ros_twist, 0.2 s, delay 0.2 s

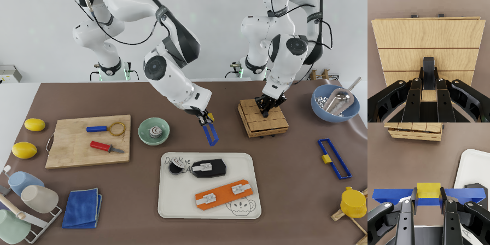R 514 71 179, -15 51 -85, 97 23 -3, 34. L 404 344 75, -1 -2 -100, 11 -99 2, 19. Camera 1044 -44 891, -58 3 -81, 3 100 1

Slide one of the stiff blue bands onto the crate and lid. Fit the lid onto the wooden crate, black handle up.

right_twist: {linear: {x: -0.002, y: 0.003, z: -0.032}, angular: {x: -0.01, y: -0.02, z: -0.01}}
right_gripper: {position: 0.000}
left_twist: {linear: {x: -0.003, y: -0.002, z: 0.000}, angular: {x: -0.01, y: 0.01, z: 0.01}}
left_gripper: {position: 0.000}
